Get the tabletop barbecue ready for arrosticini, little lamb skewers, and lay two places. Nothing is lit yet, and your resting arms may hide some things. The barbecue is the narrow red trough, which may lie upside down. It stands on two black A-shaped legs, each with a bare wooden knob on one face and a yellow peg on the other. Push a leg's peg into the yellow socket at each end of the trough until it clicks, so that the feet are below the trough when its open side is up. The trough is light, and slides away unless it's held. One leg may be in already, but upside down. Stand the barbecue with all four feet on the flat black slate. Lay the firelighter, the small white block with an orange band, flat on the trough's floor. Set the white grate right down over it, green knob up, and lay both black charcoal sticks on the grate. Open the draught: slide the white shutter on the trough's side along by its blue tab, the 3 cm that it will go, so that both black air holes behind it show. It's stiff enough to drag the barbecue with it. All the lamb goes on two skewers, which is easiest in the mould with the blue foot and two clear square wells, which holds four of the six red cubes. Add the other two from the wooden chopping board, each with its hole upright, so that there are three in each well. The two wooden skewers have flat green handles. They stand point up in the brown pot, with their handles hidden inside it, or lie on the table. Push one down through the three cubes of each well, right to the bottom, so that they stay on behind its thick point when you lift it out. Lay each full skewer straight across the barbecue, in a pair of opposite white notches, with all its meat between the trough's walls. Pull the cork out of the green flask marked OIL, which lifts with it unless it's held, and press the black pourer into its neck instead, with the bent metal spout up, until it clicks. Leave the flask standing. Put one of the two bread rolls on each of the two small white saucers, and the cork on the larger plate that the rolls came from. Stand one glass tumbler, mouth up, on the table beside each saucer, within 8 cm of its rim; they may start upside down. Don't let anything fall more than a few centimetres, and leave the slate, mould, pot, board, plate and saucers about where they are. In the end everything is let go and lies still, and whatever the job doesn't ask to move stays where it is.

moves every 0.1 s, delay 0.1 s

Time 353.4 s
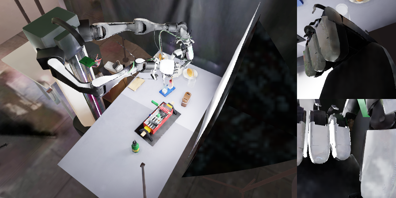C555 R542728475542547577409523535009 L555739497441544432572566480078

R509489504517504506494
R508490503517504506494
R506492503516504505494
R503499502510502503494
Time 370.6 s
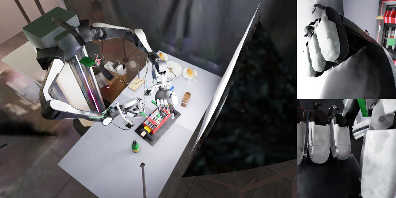C555 R493759405549586514441545433009 L536709380571486431497597477079

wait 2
R502502499501501501495
R504504497502502502495
R502506497
R500507498
R499506500
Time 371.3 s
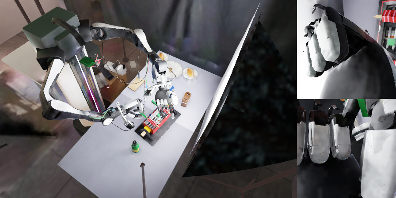C555 R494760404548586515439545435009 L536709380571486431497597477079

R499507501
R500506501
R500507501
R500505501
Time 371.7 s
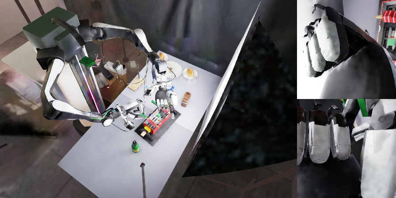C555 R494762404549586515439546435009 L536709380571486431497597477079

R499504501
R499504500
R498504500
R498503500
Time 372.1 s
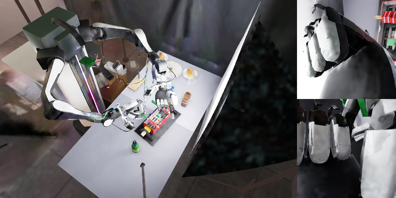C555 R494762404549586515440546435009 L536709380571486431497597477079

R498503500
R499503500
R499503500
R499502501
R499502501
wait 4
R500501500500499500530
R500501500500499500530
R500500499499500499522
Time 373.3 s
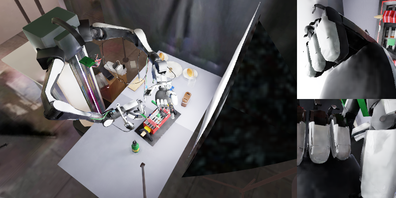C555 R493764405547587516439545435015 L536709380571486431497597477079

R502494500500500498514
R502494501501499498510
R502496499500500499507
R501498499500500499506
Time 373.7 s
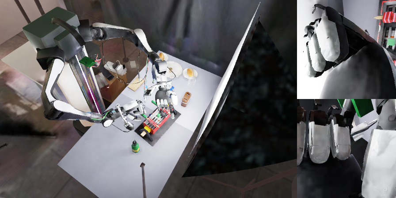C555 R493764405547587516439545435028 L536709380571486431497597477079

R500499500500500500505
R500500500500500500505
R500499500500500500505
R500500500500500500505
R497487499500500500505
R494473498500500500505
R492465497499500499505
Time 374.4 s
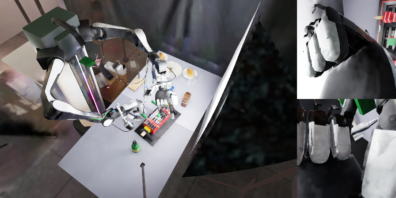C555 R493762405547587516439545435029 L536709380571486431497597477079

R490465496499501499505
R486468500499501500505
R484470504499500500505
R483470507500500500505
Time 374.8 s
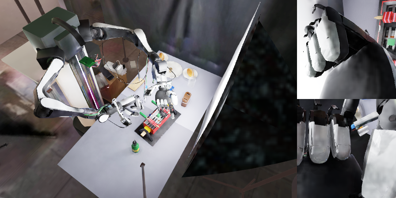C555 R489750406547587515439545435029 L536709380571486431497597477079

R483470507500501500505
R483470507500501499505
R483471508500500499505
R483471508
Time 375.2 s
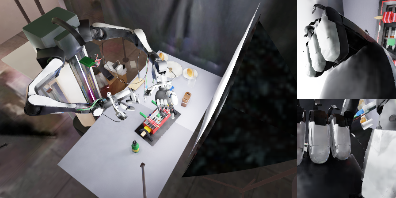C555 R483739409548587516439545435029 L536709380571486431497597477079

R484471507
R489481503
R495492499
R498499498
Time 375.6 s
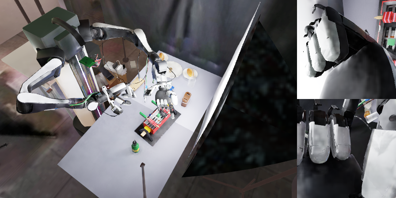C555 R479730413548586516440546435029 L536709380571486431497597477079

hold
hold
hold
hold
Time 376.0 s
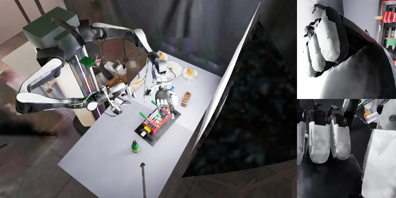C555 R478730412548586516440546435029 L536709380571486431497597477079

hold
hold
hold
hold
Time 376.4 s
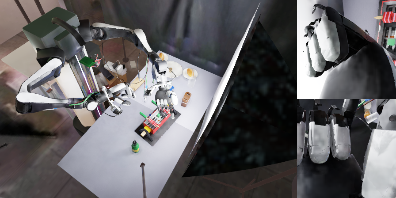C555 R478730412548586516440546435029 L536709380571486431497597477079

hold
hold
hold
hold
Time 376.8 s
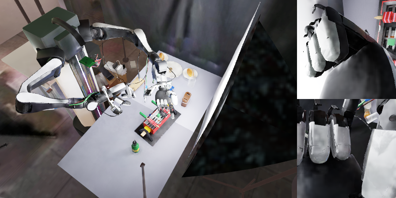C555 R478730412548586516440546435029 L536709380571486431497597477079

hold
hold
hold
hold
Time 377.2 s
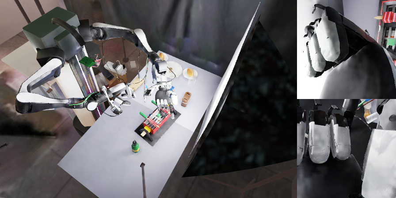C555 R478730412548586516440546435029 L536709380571486431497597477079

done
